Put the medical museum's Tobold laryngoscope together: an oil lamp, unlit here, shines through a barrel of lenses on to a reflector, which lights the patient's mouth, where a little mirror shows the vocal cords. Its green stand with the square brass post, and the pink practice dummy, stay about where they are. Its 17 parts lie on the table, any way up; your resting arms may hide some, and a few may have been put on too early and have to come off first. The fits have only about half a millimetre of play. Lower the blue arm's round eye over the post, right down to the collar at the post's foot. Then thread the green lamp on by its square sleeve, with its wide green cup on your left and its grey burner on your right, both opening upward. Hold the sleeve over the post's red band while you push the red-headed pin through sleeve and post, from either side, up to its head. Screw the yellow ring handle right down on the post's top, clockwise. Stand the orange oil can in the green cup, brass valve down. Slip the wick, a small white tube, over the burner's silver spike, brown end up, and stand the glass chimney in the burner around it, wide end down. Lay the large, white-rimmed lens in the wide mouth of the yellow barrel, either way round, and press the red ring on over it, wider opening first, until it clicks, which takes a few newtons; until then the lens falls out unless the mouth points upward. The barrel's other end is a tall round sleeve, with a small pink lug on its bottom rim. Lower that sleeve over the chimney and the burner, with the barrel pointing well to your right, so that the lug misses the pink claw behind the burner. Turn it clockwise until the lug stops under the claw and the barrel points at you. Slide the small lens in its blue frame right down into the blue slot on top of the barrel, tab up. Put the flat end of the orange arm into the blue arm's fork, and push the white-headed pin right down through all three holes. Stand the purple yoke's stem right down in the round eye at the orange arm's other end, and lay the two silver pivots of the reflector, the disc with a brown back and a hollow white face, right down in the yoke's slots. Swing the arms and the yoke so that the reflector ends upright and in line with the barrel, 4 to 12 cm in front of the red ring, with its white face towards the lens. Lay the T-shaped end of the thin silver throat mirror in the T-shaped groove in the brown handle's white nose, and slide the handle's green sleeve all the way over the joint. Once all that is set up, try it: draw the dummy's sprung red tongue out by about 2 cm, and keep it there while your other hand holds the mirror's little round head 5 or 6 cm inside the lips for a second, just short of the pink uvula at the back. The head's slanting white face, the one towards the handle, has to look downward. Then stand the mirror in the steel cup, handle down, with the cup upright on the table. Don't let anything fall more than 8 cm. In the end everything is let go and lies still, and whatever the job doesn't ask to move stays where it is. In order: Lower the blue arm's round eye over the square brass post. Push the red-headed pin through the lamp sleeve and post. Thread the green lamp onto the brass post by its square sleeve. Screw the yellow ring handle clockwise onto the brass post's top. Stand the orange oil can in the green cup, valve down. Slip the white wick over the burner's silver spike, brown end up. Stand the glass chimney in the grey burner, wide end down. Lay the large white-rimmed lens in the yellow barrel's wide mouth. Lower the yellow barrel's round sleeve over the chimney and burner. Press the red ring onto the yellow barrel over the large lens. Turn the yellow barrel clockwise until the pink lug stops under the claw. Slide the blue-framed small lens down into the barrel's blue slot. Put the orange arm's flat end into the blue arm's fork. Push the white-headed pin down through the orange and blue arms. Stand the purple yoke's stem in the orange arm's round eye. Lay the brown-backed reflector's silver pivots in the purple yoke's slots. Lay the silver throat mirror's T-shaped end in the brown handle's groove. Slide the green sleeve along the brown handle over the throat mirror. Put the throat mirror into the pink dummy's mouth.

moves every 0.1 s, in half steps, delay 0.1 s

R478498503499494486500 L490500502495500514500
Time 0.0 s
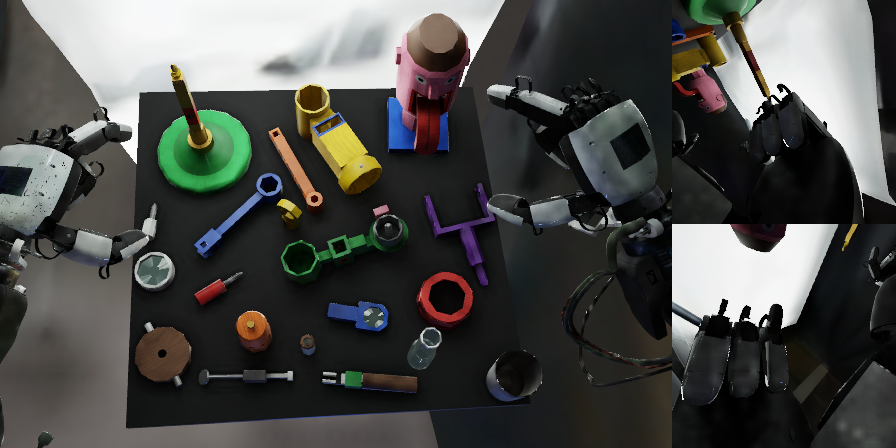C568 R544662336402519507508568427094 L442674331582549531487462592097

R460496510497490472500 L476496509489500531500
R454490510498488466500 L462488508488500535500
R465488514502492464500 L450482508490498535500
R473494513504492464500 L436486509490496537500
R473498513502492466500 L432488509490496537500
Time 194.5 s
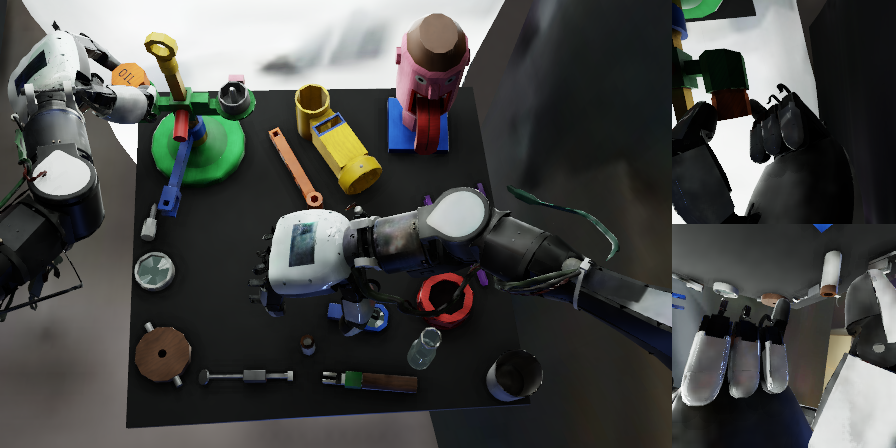C568 R493699301483571431597500476064 L439674365560553560429500570039

L498492502502500500506
L498492502502500500505
L496494502
L498496502
R498506494500498500485 L490476490
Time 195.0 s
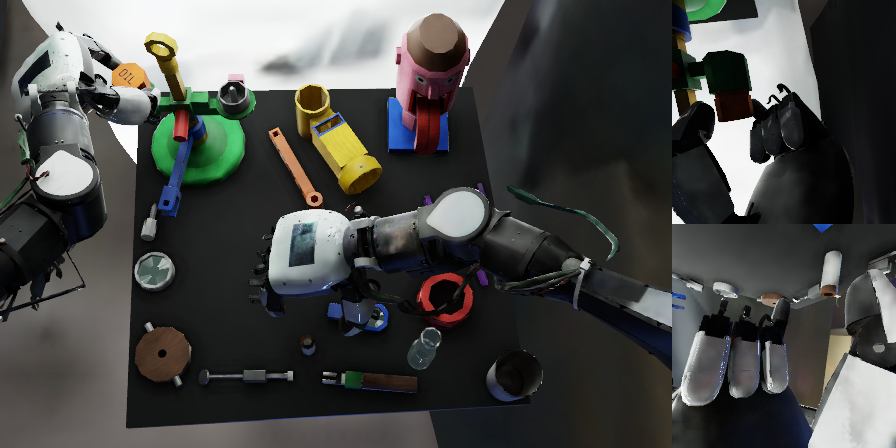C568 R493699301483571431597500476064 L440674365560553560429500571041

R495512486500496500485 L481456481500498498500
R495510486498496500491 L479462487
R493510486498496500478 L477466487
R493512486500496502480 L479468485
R495514484500498500487 L483464487
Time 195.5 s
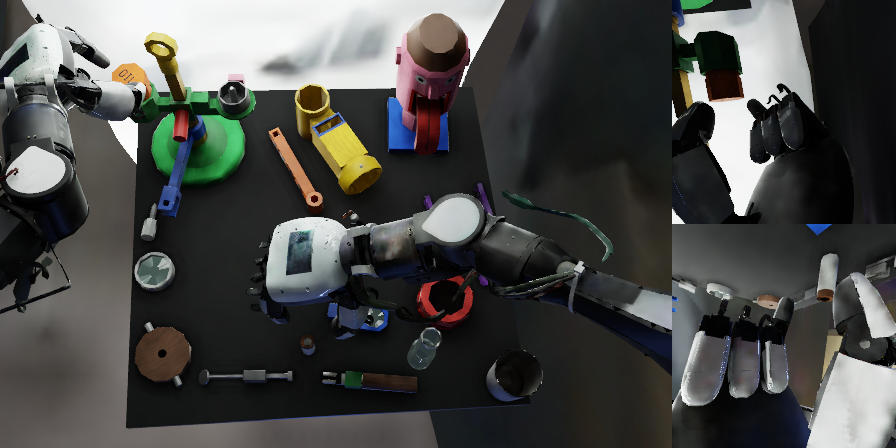C568 R492701299484571431598500478044 L437667362560553560429500570042

R497510488 L486476491
R495510488 L490490496
R495512488 L494498498
R497514484
R497508488
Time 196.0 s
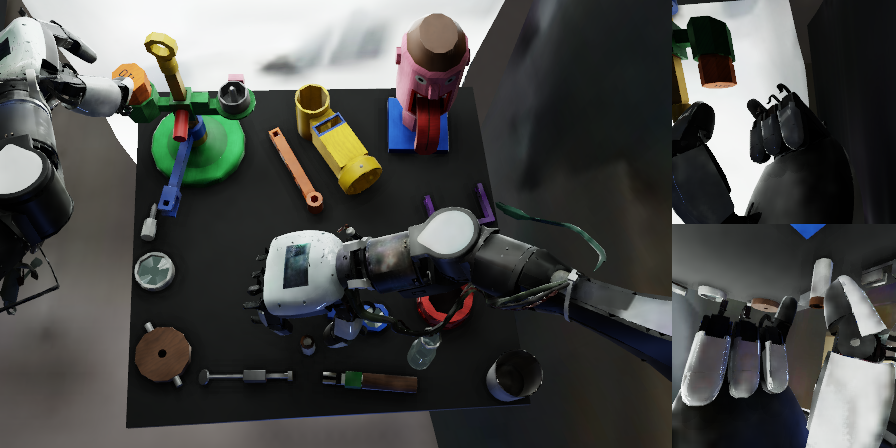C568 R492704296485571431598500479036 L435663361560552561428500570042

R498508490
R498510492
R497512488
R497510488
R498506492500498502465
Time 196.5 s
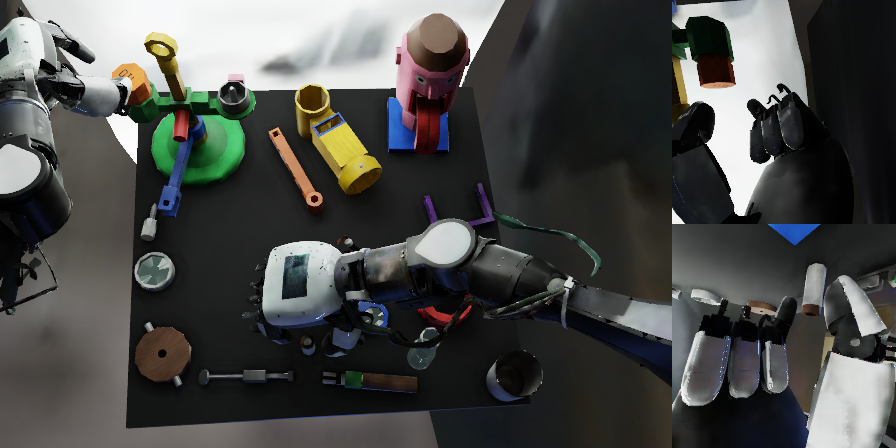C568 R491706294485571431598500479036 L435663361559553561428500570042

R498502496500498502465
R500500498498500500481
R500500498498500500490
R500500498500500500490
R500500498500498500490
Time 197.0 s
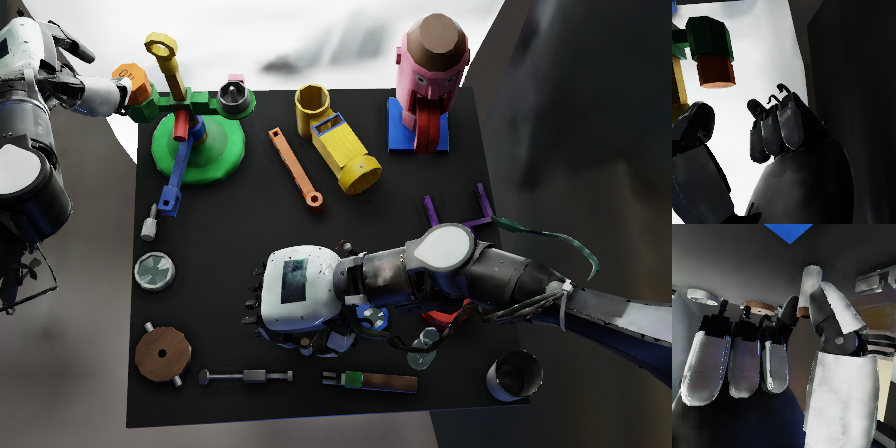C568 R491707293485571431598501479014 L435663361559553561428500570042

hold
hold
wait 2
R500474504502502500490 L521490481508506498500
R500450506 L542480462518512495500
R500442510 L544482456516514497500
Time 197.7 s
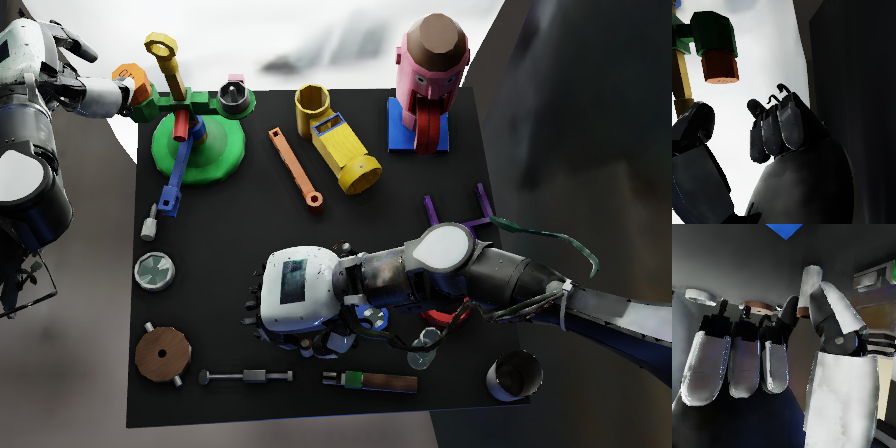C568 R491705293485570430598500479014 L437661359562548562430499571042

R507446526508512506490 L540488454518510499500
R514448537508524510490 L544484452524506499500
R516454537506524510490 L536492456518504503500
R520458545506528508490 L553498468520508501500
R520458551506532510490 L565502477526508497500
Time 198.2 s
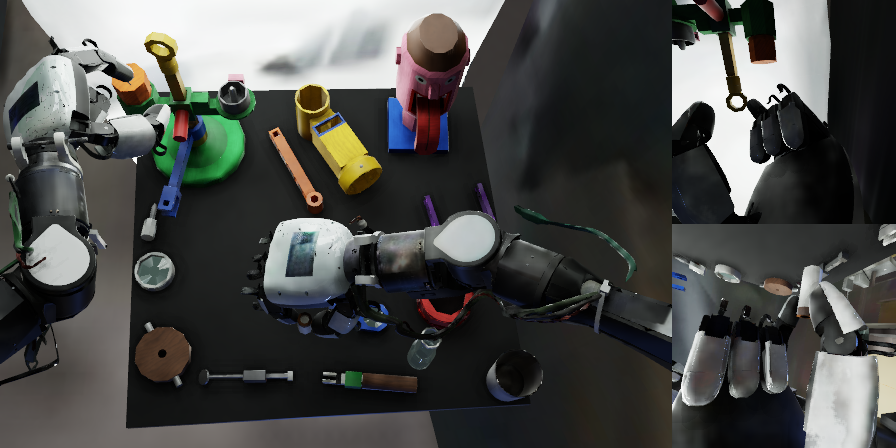C568 R491693298474572435595506468014 L449656349568534565435488575042

R516466541506524508490 L551508484518506501500
R514466547504526508490 L566514497516514499500
R511464558506532510490 L577512511520518493500
R508472544504524508490 L556514509514514497500
R506476546500524506490 L530514505504506500500
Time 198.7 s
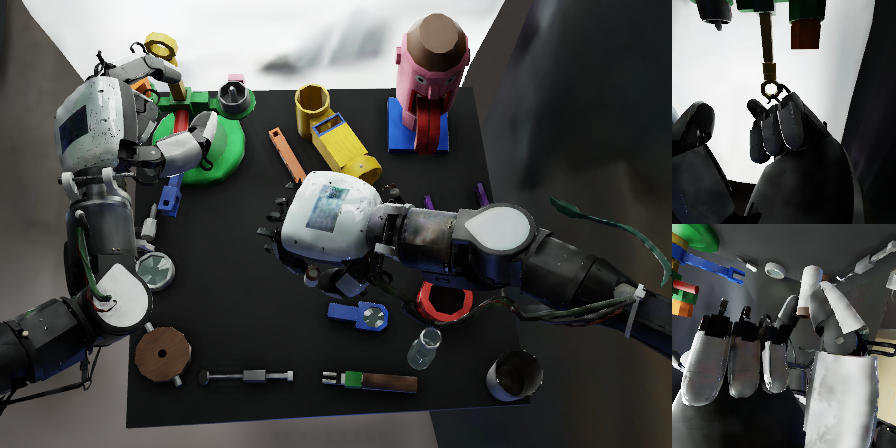C568 R494685310456573448584515449014 L462656348575519563441477577042

R501476562502526504490 L512506501
R497476560504524504490
R491478562506524504490
R481478563502526504490
R475478559498524504490
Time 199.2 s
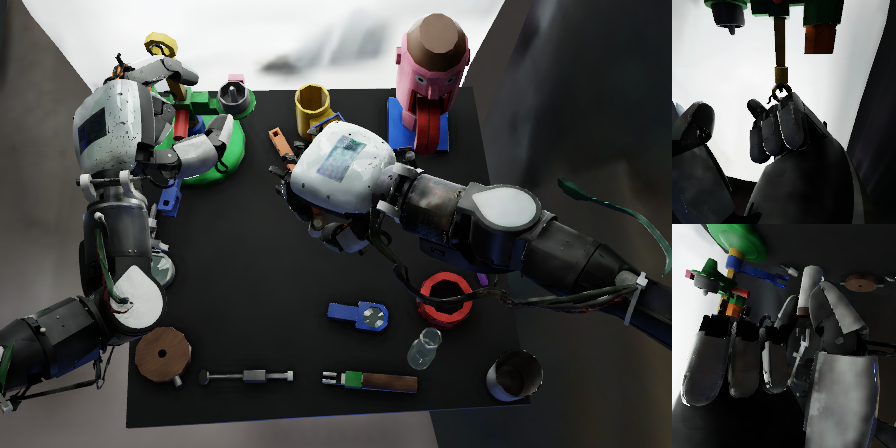C568 R494681322445573459573518435014 L465657348576519562442476578042

R473472561498524502490
R469466561498524500490
R465464558494524500490
R456460550484524505490
R456458552486522503490
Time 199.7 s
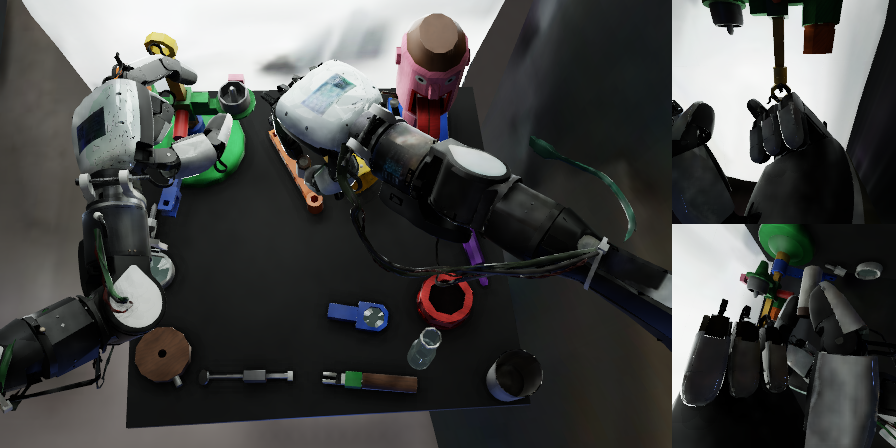C568 R490674339438574473556518419014 L465657348576519563442476578042

R456456552488522505490
R452462552490520502490
R449470556490518498490
R444474555490516498490
R436478543488516503490
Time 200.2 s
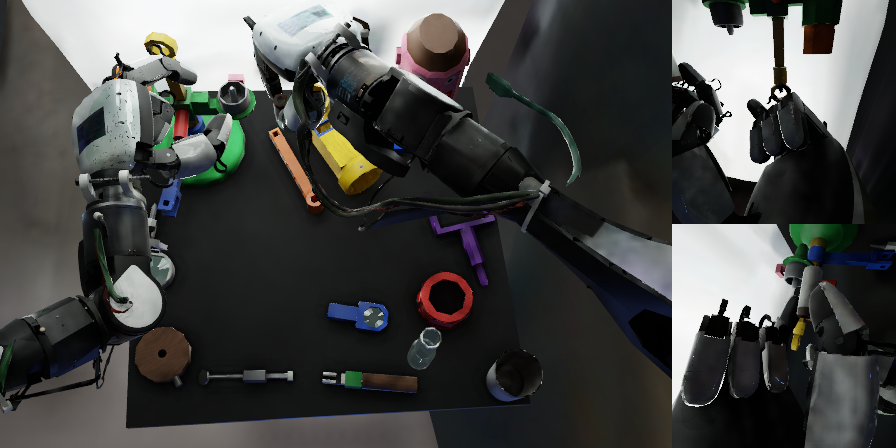C568 R483667354433572480538510408014 L465657348576519563442476578042

R435482529490512502490
R441486521494508500490
R451488516494506500490
R462490512496504500490
R470498505496504500490
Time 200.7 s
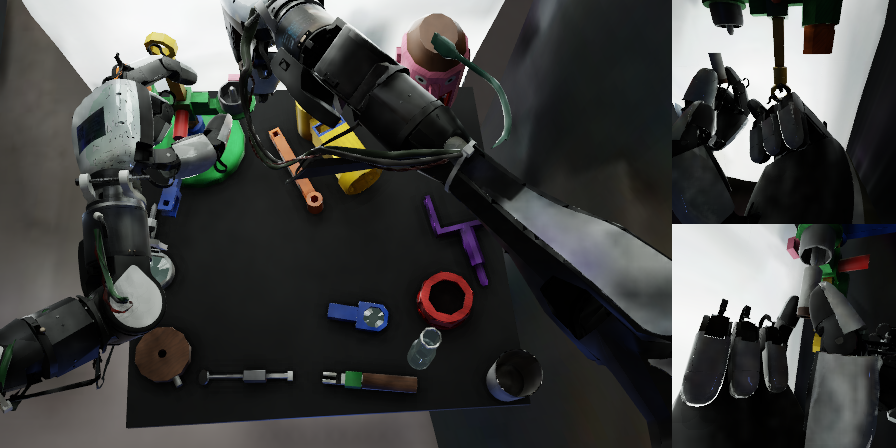C568 R474664363431570482529503404014 L465657348576519563442476578042

R476506501
R480508501498502500490
R482510503496504500490
R484512503
R484512501498502500490
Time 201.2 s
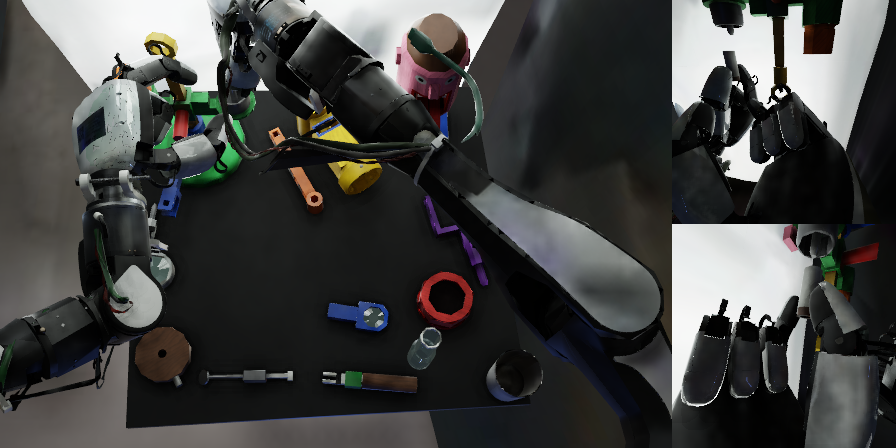C568 R470665364431570483525501403014 L465657348576519562442476578042

R486510499
R492506498
R496502500
hold
hold
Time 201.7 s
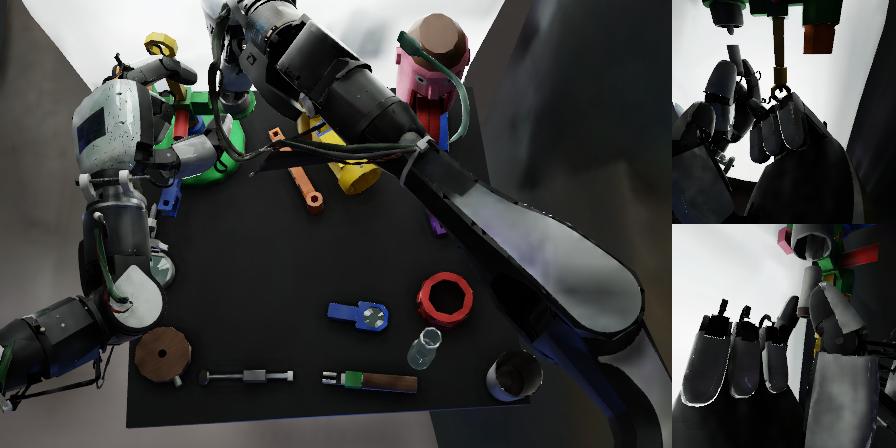C568 R468667364431570483524500403014 L465657348576519562442476578042

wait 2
R500504502502500500490
R500508504506500498490
R502512504508500498490
R502512504508500498490
R502508502506498498490
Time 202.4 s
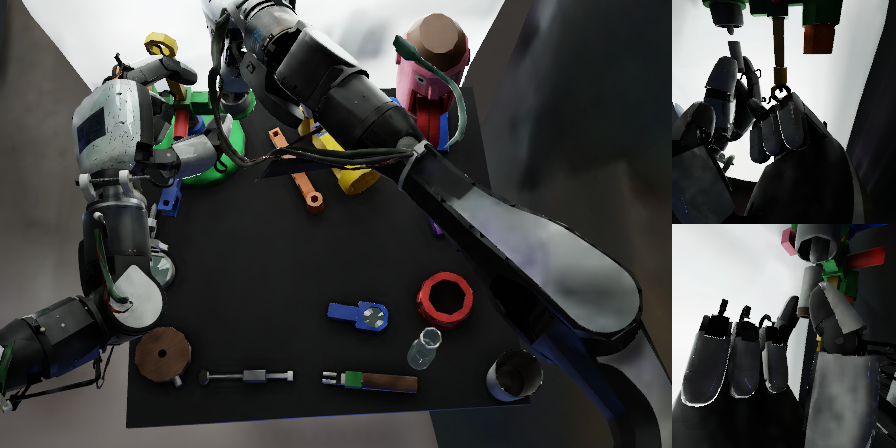C568 R467668365430570485524504403014 L465657348576519562442476578042

R506504504
R506500502
R506500502
R504500502
R504500502
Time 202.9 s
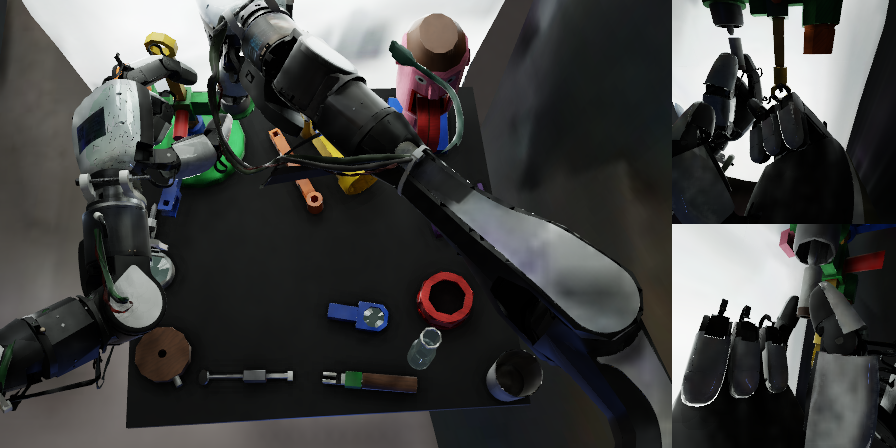C568 R467669365431571486525505403014 L465657348576519562442476578042

R504500502
hold
hold
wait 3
R500508500
R500516500
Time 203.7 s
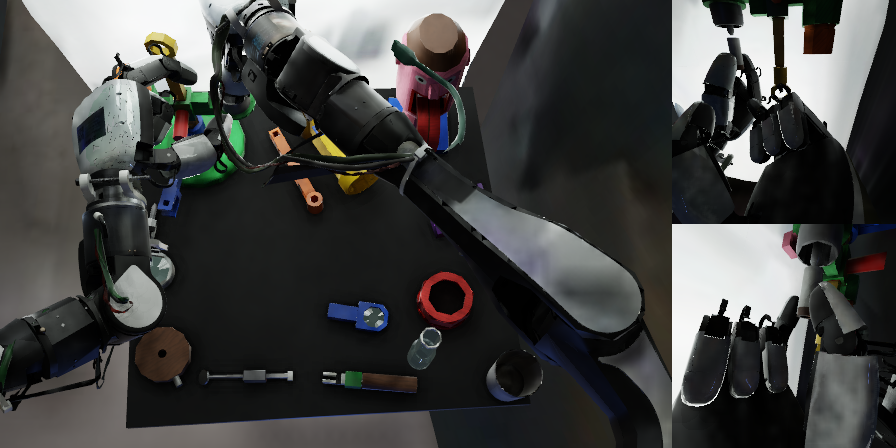C568 R468669365431571486525505403014 L465657348576519562442476578042

R502522500
R500522500
R498520498
R498518498
R500516500
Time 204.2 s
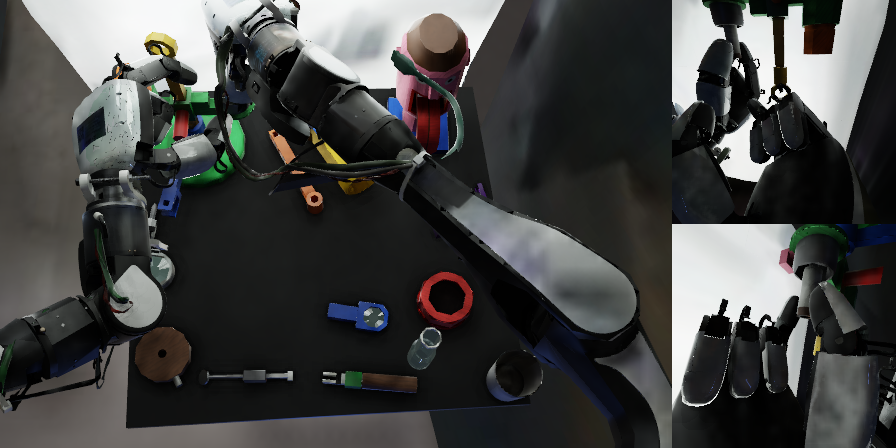C568 R468673365431571486524505403014 L465657348576519562442476578042

R498516500
R498516500
R498510498
R498504498
hold
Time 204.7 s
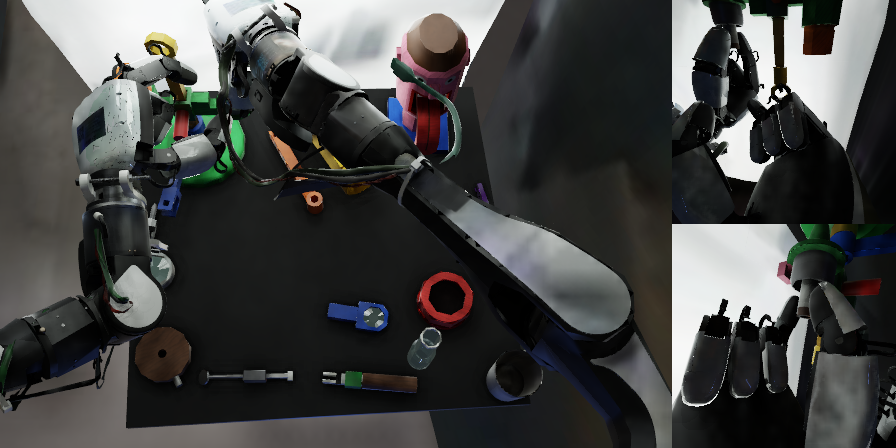C568 R468676365431571486525505403014 L465657348576519562442476578042

hold
R498502500502500500519
R500500500502500500519
R502502500500500498512
R500500500498500500509
R498498500500500502506
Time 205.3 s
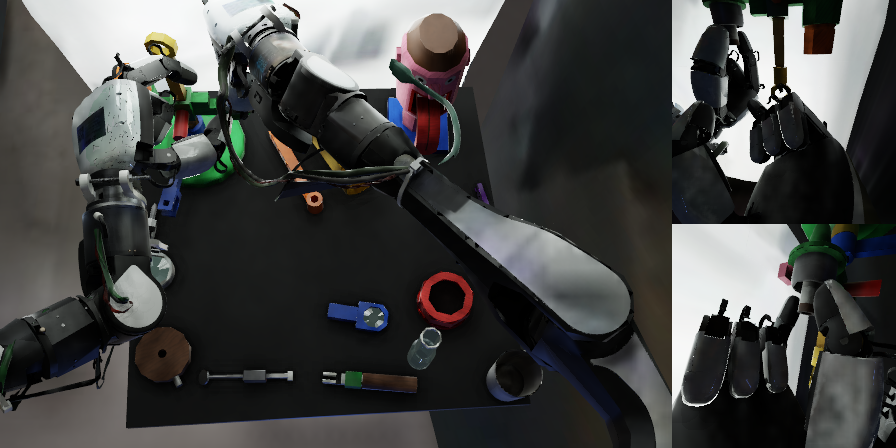C568 R468676365432572486525505403020 L465657348576519562442476578042

R498498500500500500505
R500500500500500498505
R498500500500502502505
R498466494500500500505
R500434492
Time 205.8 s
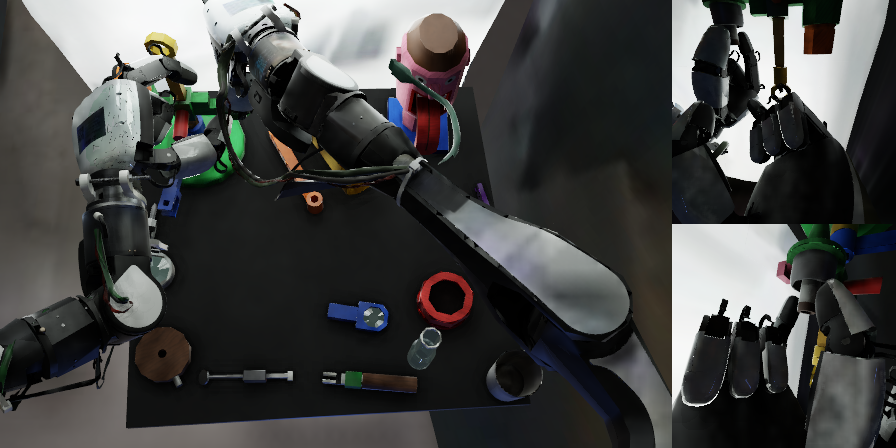C568 R468676365430571487524505403022 L465657348576519562442476578042

R523440485504494496507
R553466482510488492507
R577496482509490488506
R591508480509492486508
R593506474509490486508
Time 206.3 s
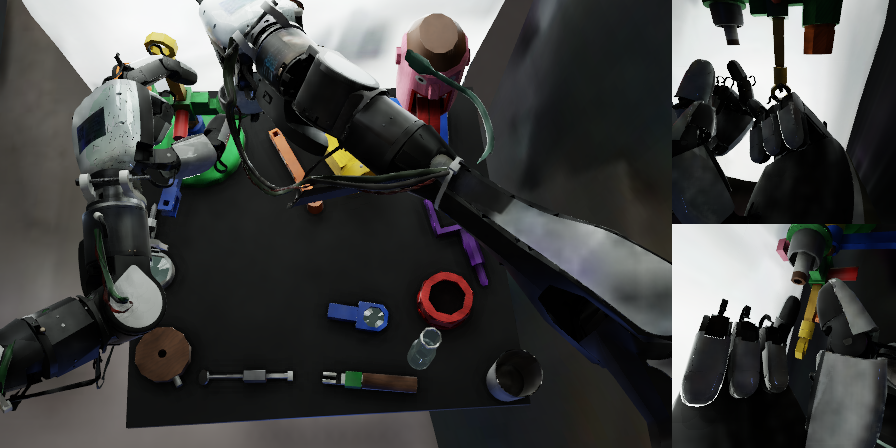C568 R472667359437576484535509407025 L465657348576519562442476578042

R587506470507490486507
R578506462507490488509
R574504455507490488508
R568502453507490486507
R564502447505490486509
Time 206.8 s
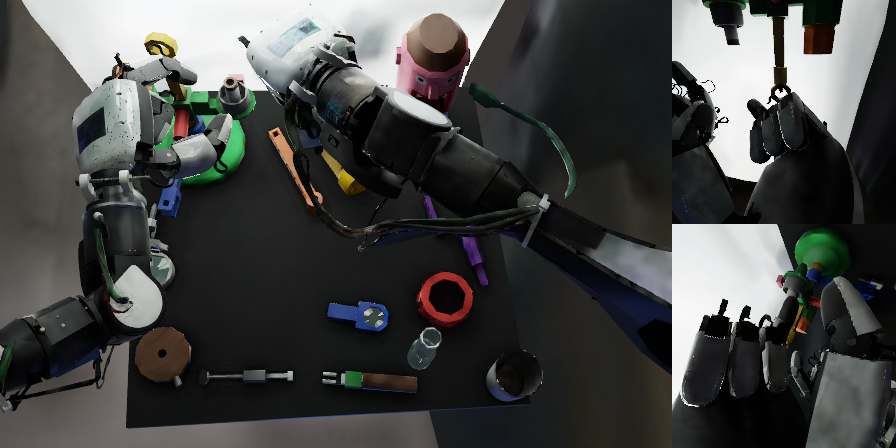C568 R488668350450585484547512412030 L465657348576519562442476578042

R557502441505488486508
R551500440505488488507
R549500440505488488510
R549500438503488486509
R547502438503488486508
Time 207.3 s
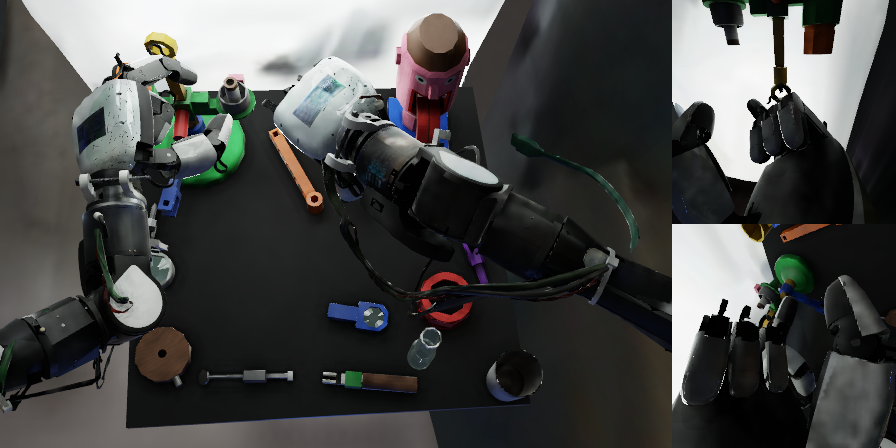C568 R498669336464592484560510421036 L465657348576519562442476578042

R547504438503488486511
R549506438503488486510
R551506440503488488508
R553506442506490490511
R557506439506492492510
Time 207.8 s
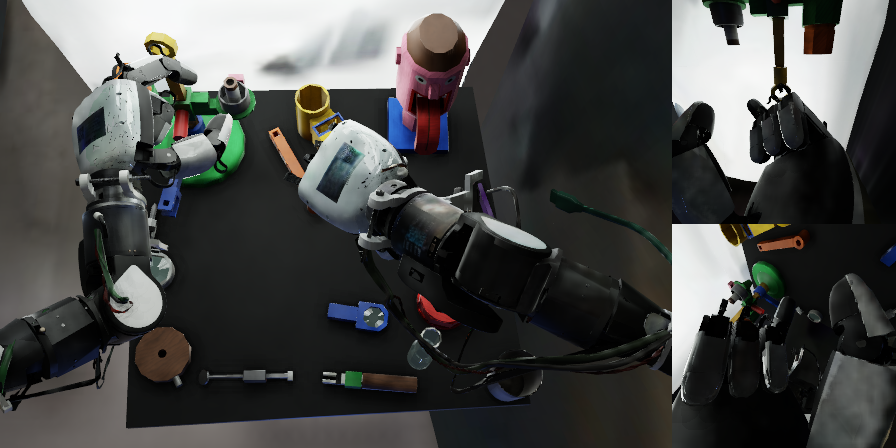C568 R509670319480597485573504431044 L465657348576519562442476578042

R557508443506492492509
R555508441508492492512
R555508439510494490511
R551508440510494490509
R541510444510494490514
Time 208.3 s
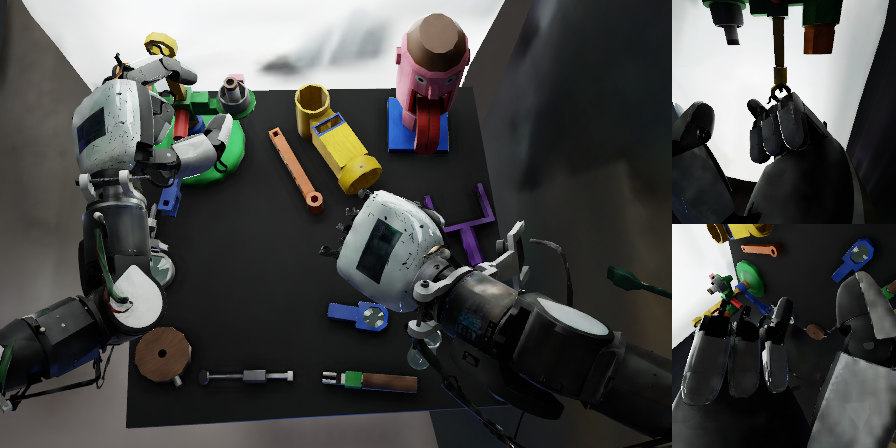C568 R519671304490599492580503440053 L465657348576519562442476578042

R532512449508496490513
R524512455506496490510
R518510463506496492507
R515508471504498494506
R513506479502498494505
